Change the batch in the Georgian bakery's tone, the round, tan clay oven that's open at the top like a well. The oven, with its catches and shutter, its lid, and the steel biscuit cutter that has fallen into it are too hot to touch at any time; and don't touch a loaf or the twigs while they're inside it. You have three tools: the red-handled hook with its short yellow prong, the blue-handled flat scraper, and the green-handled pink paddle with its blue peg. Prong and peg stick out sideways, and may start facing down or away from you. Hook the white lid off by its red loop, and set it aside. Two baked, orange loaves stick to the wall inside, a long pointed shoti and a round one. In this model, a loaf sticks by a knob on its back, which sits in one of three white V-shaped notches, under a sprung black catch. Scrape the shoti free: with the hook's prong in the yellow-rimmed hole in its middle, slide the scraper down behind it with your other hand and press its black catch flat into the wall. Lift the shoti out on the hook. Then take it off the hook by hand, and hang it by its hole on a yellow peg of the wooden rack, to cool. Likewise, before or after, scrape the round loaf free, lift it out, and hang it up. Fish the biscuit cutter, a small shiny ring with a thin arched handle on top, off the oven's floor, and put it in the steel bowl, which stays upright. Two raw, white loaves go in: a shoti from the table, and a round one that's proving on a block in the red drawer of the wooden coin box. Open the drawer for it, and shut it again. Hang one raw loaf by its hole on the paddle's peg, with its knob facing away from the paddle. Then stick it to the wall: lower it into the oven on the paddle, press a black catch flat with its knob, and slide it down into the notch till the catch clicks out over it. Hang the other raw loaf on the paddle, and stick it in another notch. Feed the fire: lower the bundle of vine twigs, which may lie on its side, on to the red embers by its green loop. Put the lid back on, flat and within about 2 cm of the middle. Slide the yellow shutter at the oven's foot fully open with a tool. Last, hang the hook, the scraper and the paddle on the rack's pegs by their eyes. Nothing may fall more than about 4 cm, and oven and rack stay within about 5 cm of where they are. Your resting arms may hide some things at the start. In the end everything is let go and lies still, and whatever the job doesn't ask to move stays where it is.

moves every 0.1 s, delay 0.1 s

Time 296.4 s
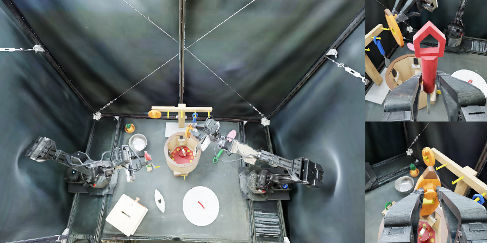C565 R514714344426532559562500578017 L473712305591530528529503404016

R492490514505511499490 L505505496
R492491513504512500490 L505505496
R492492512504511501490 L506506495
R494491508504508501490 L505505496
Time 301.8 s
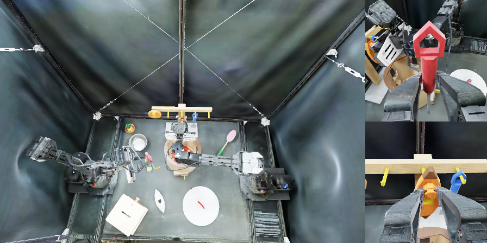C565 R506736363511526596599492491016 L473712304591531528528502404016

R499486502503499502490
R500487502503499502490
R500488502503499502490
R501487502503499502490
R501487502503499502490
R500488501503499502490
R500488501503499502490
R500488502503499502490
R500487501503499502490
R501487502503499502490
R501487502503499502490
R500488502503499502490
R501488502503499502490
R500488501503499502490
R501484505504499502490
R502482509505499501490
R502476510506499502490
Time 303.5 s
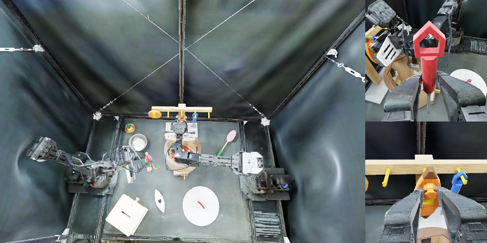C565 R505736364511526596599492491016 L473712304591531528528502404016

R504472511506499503490
R504475509505499503490
R504477507505499503490
R503481504504500503490
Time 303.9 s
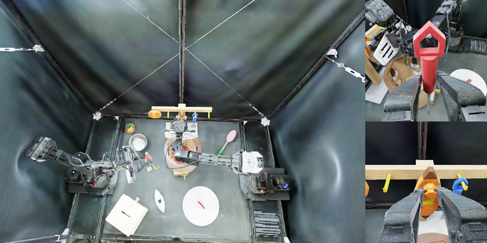C565 R505734365510524597599492492016 L473712304591531528528502404016

R502484503503500503490
R501488502503499502490
R500492502503499501490
R500492502503500501490
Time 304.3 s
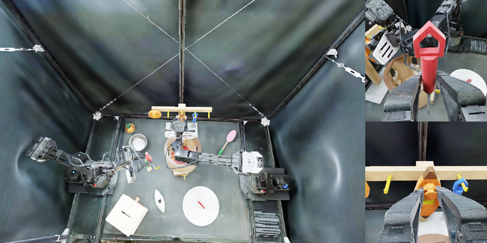C565 R505734365510524597599492492016 L473712304591531528528502404016

R500492501
R500490501503499502490
R500488502503499502490
R501488502503499502490
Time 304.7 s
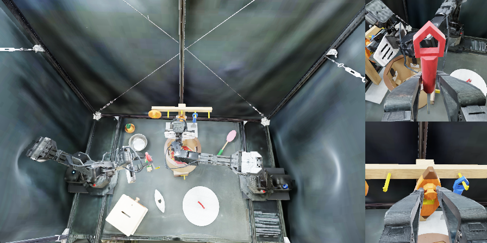C565 R505735365511524597599491491016 L473712304591531528528502404016

R500487501503499503490
R500488501503499502490
R501488502503499502490
R501487502503499502490
R500488501503499502490
R501488502503499502490
R501488502503499502490
R501488502503499502490
R501488502503499502490
R500488501503499502490
R501489501502500502490
R502490501
R502491500
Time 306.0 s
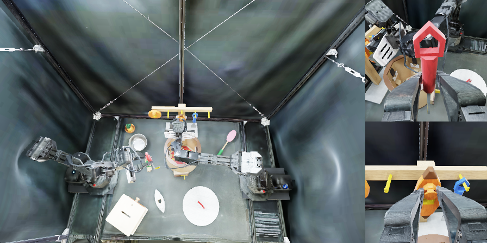C565 R504734366510523597599491492016 L473712304591531528528502404016

R501491500
R501490500
R501490500
R502490501
R501491500
R501491500
R502491501
R502491501
R501491500
R504488502501500503490
R508485503500501503490
R507485503500502503490
R507487504500501503490
R503491503
R501494502501500501490
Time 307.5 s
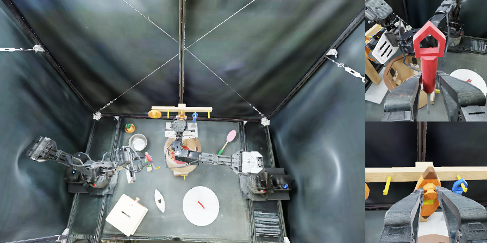C565 R505733366510524597599493491016 L473712304591531528528502404016

R500497501
R499499501
R498499501
R499499501
R499496501
R499496501
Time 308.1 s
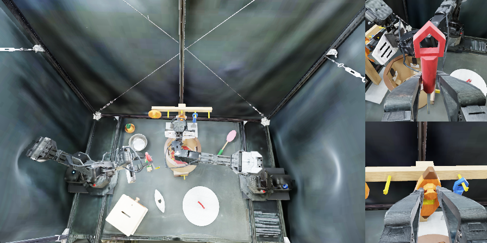C565 R505734366511524597599493491016 L473712304591531528528502404016

R499496501
R500496501
R500496501
R500496500
R499497500
R500496500
R500496500
R500498500
R500497500
R500497500
R500497500
R500497500
R500496500
R500497500
R500498500
R500498500
R500498500
R501497502500500499490
R502497505
R501499507
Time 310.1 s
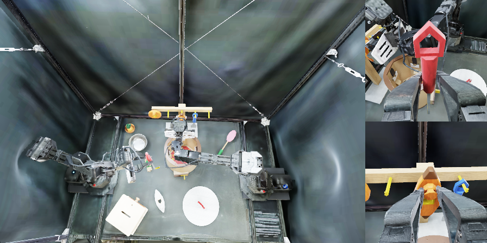C565 R505733366510523597599493491016 L473712304591531528528502404016

R500502510499500498490
R500502508
R501503509
R501502509
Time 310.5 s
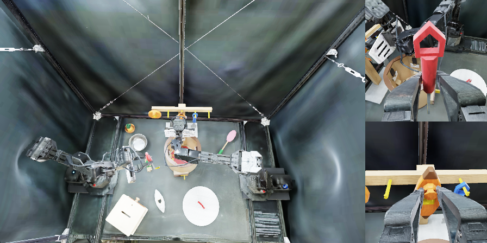C565 R505733368510523597599492491016 L473712304591531528528502404016

R501502510
R501503510
R501503508
R501502505
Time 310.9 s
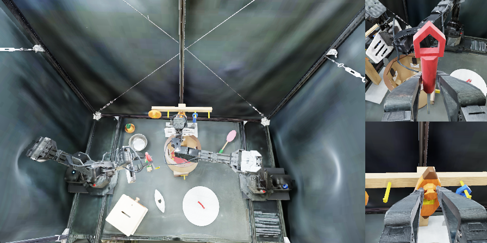C565 R505733370510523597599492491016 L473712304591531528528502404016

R501501502500501500490
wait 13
R501500504 L500499499
R501500509499500500490 L500498500499501500490
R501503512 L501499499
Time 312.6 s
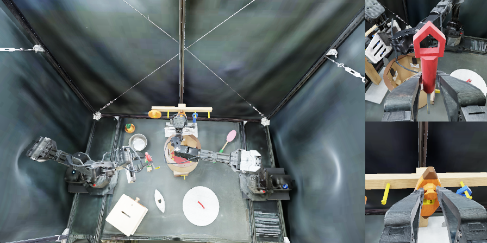C565 R505733371511523597599493490016 L473713304591532527528502404016

R501505513
R500511507499499498490 L500498502
R500516503 L499499503
R500513500 L499499503
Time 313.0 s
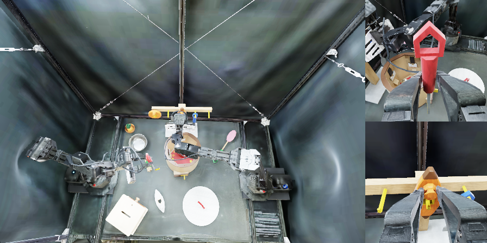C565 R505735375511524596599493490016 L474713303591532526527501404016

R501509499 L499499502
R500504498 L499499503
R499499498500500500490 L499500502
R499498498500500500523 L499500503
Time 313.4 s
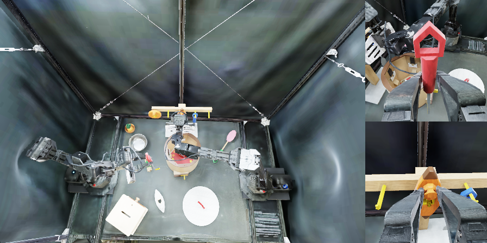C565 R505736375511524596599492490016 L473712303591531526527501404016

R499500498500500500523 L499500502
R498501498500500499518 L499500502
R499500498
R499501498
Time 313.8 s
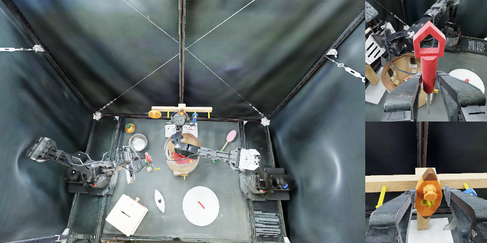C565 R505736375512524596599493490037 L473712303591531526527501404016

R499501497
R498500497
R499493486500499501500
R500486475500499502500
R499484465499498501500
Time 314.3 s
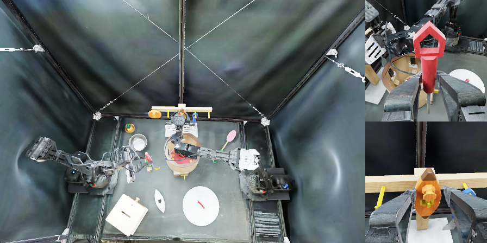C565 R506735373513524596599493489037 L473712304591531526527501404016

R498484458
R502495468497497494500
R506505479495496488500
R510514488493495484500
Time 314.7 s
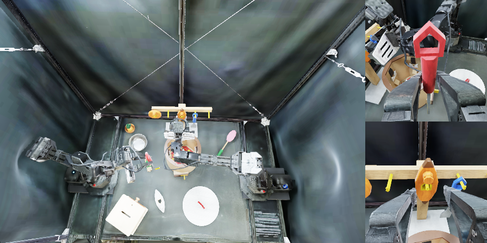C565 R505734362511526596599487492037 L473712304591531526527501404016

R512518492492494482500
R514520493491494481500
R517522495490494480500
R518522495490494480500
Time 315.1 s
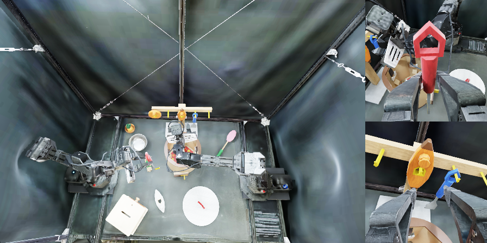C565 R509741360512533594593463501037 L473712304591531526527501404016

R519521495490494480500
R521519495490494481500
R522518496490494481500
R524515498490493481500 L508499506500497500490
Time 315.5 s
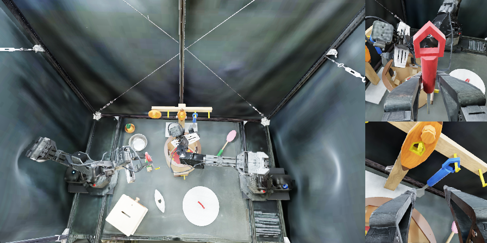C565 R515748359514541590581443513037 L473712304591531526527501404016

R526512499490493481500 L516498512500495500490
R526509500490494483500 L524495521500493500490
R525507500491494485500 L528491527499492498490
R521505500493495488500 L527490526499493498490
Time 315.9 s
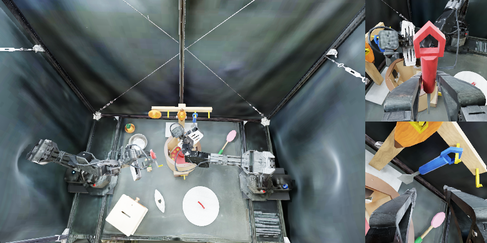C565 R523752359517548586565429527037 L480713310589532533534502406016

R520505499493495488500 L526490527500493498490
R520505499493495488500 L527489528500493498490
R521505499492495488500 L528488531500493497490
R515504499495497493500 L519489520500496497490
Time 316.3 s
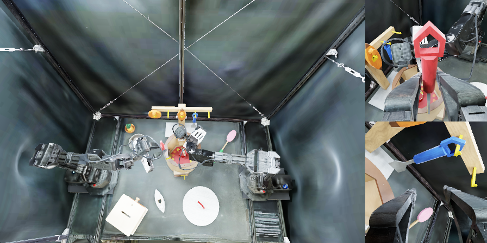C565 R529753359519552583552423537037 L490712320585532541543503410016

R516506498494496492500 L517493521500496498490
R520508497492494489500 L520496524500496498490
R520508497492494489500 L519496525499496498490
R523510497491493487500 L515497522500496498490
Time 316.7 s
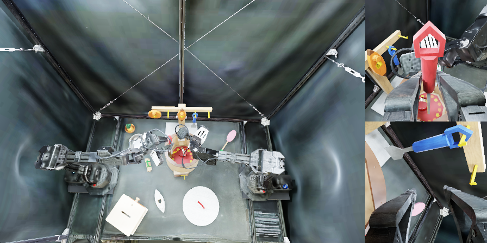C565 R534754358520556580541421545037 L497713328583532545547503412016

R526513495489491485500 L512498517500497498490
R530515494488491484500 L507510509
R531515494488491485500 L502522504499500499490
R524513494491494489500 L499523500
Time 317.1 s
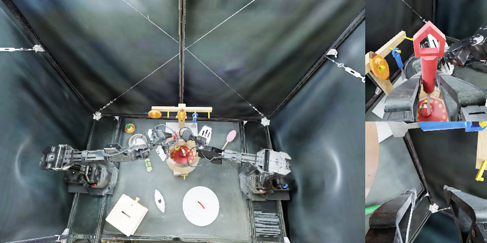C565 R543757357522563575521422559037 L501718332582532547549502413016

R525513494491494489500 L498527499
R530515494489492487500 L498531500
R526513495491494490500 L498526499
R530514495490494490500 L498527499
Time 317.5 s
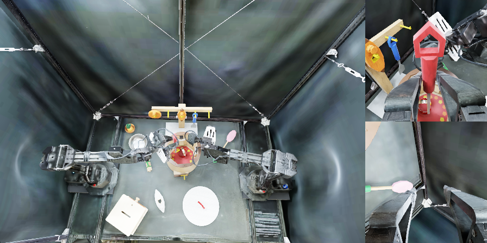C565 R552760356524567570506427568037 L501729332582534547549502413016

R535517495489492488500 L498531500
R531514496491494490500 L498526499
R532516495490494490500 L498523499
R536519493488492488500 L498525500
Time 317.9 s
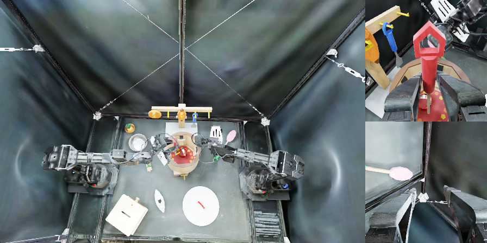C565 R562763354527571565492434575037 L500740332582534547549502413016

R531517494490493490500 L498520500
R530519493489493490500 L498516500
R530522491488491489500 L499514500
R528525490487490488500 L499514500
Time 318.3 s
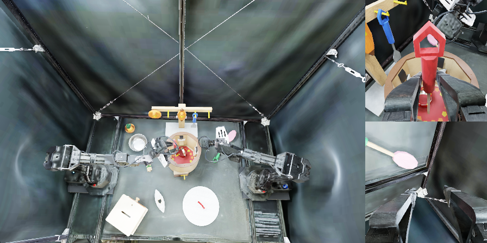C565 R572767353529575559476446581037 L500748331582534546549502413016

R524527489487490488500 L499514500
R517531487487489488500 L499508500
R513533486486488488500 L499502500
R506535484486486488500 L500494500501499498490
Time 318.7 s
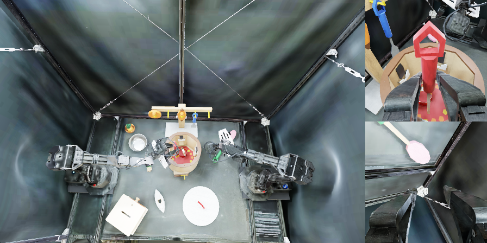C565 R578774350531579553459461583037 L500752331582534546548503412016

R502537482485485487500 L502490500500499497490
R497538480485484487500 L502489501500499497490
R494539479485484487500 L502490500500500497490
R488539479485484488500 L502490500500499497490
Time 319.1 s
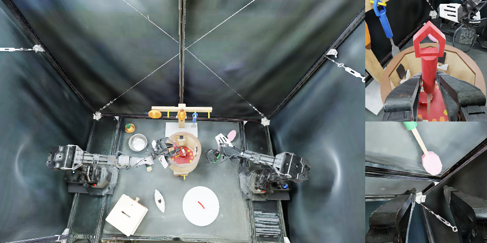C565 R577784346532583546441479578037 L500752331582534546548503412016

R485536480486484489500 L501490500500499497490
R489526484490489492500 L501491500500499497490
R490523486492491494500 L502491500500499497490
R492521487492492494500 L501491500
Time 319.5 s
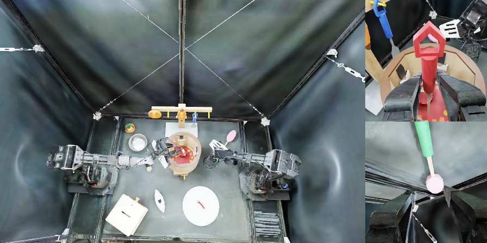C565 R573793342534585541429494570037 L500752332582533547548503413016

R493521487492492494500 L501491500
R494519487493493495500 L501491499
R496514490495496496500 L501491499
R498513490495496496500 L501491499
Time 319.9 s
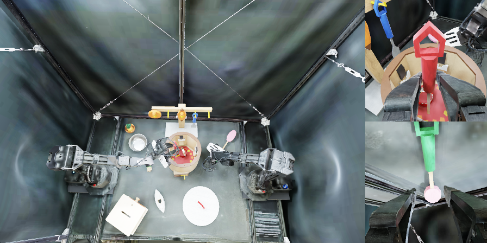C565 R570797340534586539424501565037 L500752332582533547549503413016

R498512491495496496500 L501491499
R498512490495496496500 L502491499
R497512490496496497500 L501491499
R498511491496497497500 L502491499
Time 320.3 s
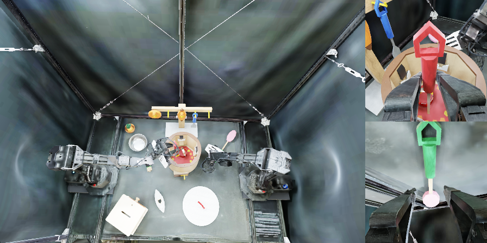C565 R569800339535586538422505563037 L500752332582533547549503413016

R500509492497498497500 L501492499
R502506493497499498500 L501492499
R501504494 L501492498
R501502496498499500500 L501492499
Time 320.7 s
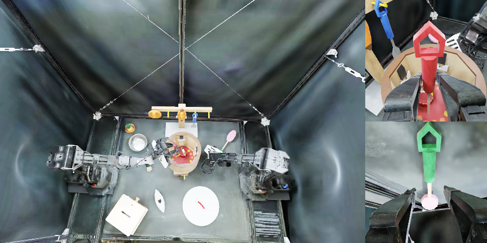C565 R568801338535586537421506562037 L500752332582533547549503413016

R502502496 L501492499
R502503495 L501492499
R503503495 L501492499
R503503495 L501492499
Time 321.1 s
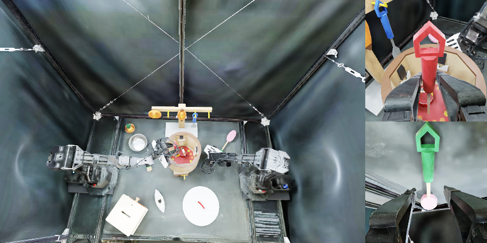C565 R568800338534586537421505561037 L500752332582533547549503413016

R503503495 L501493499
R503503495 L501494498
R503503495 L501496499
R502503495 L500497499
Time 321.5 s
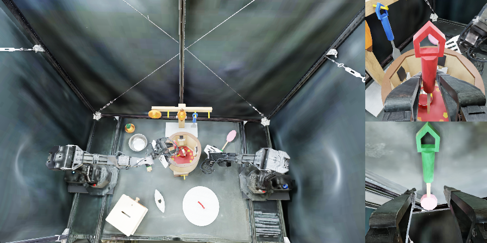C565 R568800338534586537421505561037 L501750332582532547549502413016

R503502497 L500498499
R503502497 L500498499
R503502498 L500497499
R503502498 L500498499
R503502498 L500498499
R503502498
R503502498
